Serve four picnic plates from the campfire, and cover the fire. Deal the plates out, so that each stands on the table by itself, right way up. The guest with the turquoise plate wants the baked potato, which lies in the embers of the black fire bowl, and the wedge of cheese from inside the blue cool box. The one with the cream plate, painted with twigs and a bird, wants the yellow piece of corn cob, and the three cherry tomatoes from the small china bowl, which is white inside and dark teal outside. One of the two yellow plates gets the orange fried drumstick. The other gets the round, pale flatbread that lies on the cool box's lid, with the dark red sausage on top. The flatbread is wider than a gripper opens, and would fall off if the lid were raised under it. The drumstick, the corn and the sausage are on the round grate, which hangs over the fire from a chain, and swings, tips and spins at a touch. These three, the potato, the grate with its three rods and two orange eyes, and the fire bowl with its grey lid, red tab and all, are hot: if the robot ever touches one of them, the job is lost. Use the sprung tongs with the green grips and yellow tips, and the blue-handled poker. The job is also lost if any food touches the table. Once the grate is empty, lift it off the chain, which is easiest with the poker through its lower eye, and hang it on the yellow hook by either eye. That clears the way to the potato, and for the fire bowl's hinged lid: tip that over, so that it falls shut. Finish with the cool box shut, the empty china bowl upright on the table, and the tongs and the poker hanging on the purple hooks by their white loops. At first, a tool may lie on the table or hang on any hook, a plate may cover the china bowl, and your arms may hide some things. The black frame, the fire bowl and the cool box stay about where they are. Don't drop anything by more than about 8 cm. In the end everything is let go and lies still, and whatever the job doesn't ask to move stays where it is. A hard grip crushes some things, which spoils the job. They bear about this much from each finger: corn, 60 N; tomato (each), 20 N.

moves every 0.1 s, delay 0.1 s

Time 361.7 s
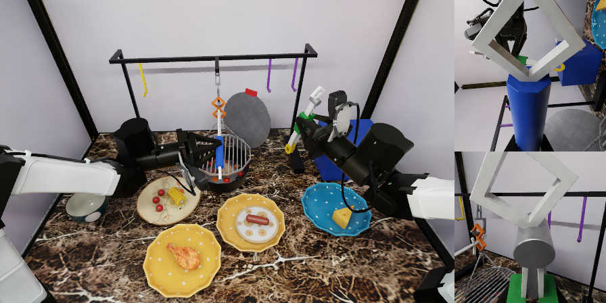C540 R543585382451485586587500550031 L493598373597497523500599514018

hold
hold
hold
hold
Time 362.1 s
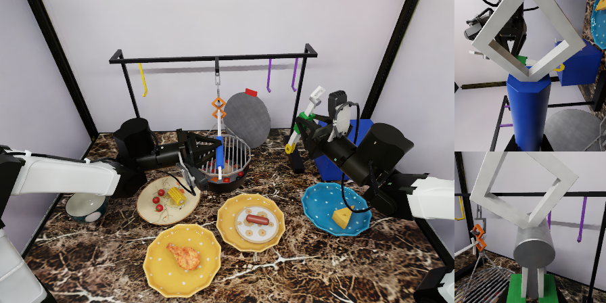C540 R543585382451485586587500550031 L493598373597497523500599513018

hold
hold
hold
hold
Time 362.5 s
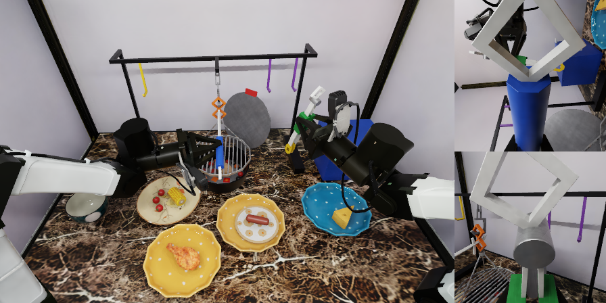C540 R543585382451485586587500550031 L493598373597497523500599513018

hold
hold
hold
hold
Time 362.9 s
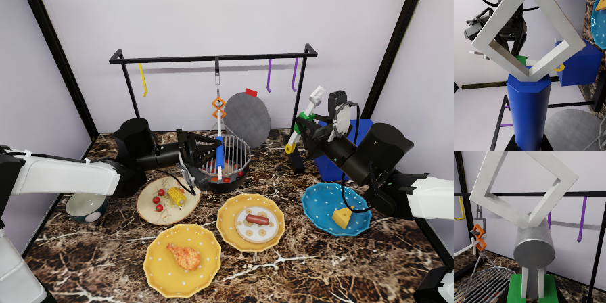C540 R543585382451485586587500550031 L493598373597497523500599513018

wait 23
L500497498
L500494497
L500493494
L499491491
L499489488
L499489484
L500494481
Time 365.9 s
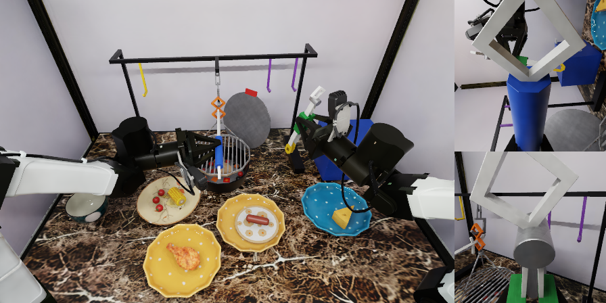C540 R543585382451485586587500550031 L493597372597498523500599512018

L501494480
L501495485
L501496487
L500497488
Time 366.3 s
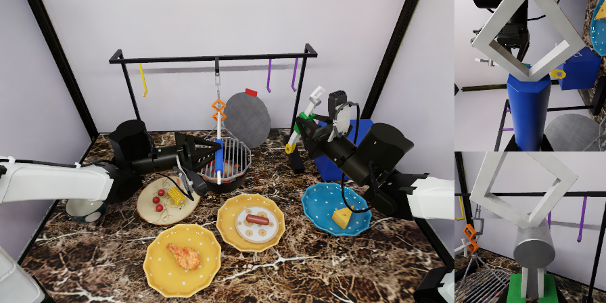C540 R543585382451485586587500550031 L493596368598498522500599512018

L500497487
L500497486
L500497487
L500499488
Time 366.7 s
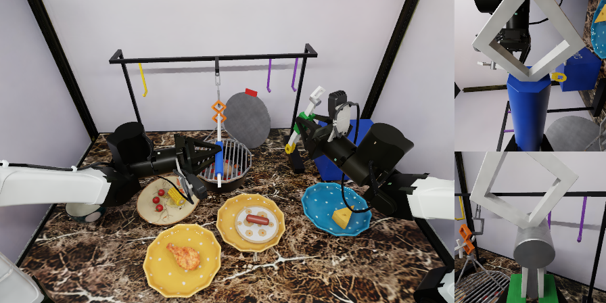C540 R543585382451485586587500550031 L493596365597497522500599512018

L500499491
L500499493
L500499495
L500499495
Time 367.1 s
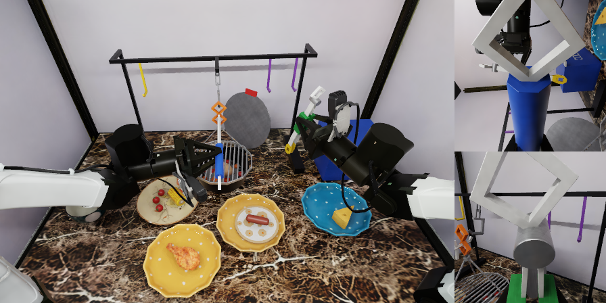C540 R543585382451485586587500550031 L493596363597497522500599513018

L500500495
L500500495
L500500496
hold
